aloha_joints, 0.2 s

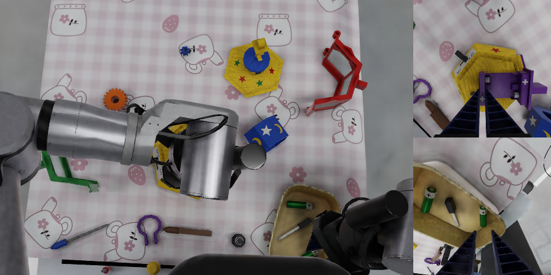R joints -66 -87 92 -141 -75 48 38, 138 -188 59, -14 22 -97, -85 -52 0, 26. L joints -86 35 -83 -108 71 88 -60, 313 62 74, 16 21 -97, 81 -59 1, 10. Camera 162 15 968, 21 1 -98, 3 -100 0
[-1.506, 0.616, -1.451, -1.888, 1.240, 1.543, -1.051, 0.10, -1.144, -1.521, 1.603, -2.465, -1.306, 0.839, 0.669, 0.25]

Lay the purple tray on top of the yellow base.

[-1.502, 0.618, -1.454, -1.889, 1.236, 1.541, -1.052, 0.00, -1.144, -1.521, 1.603, -2.465, -1.306, 0.839, 0.669, 0.25]
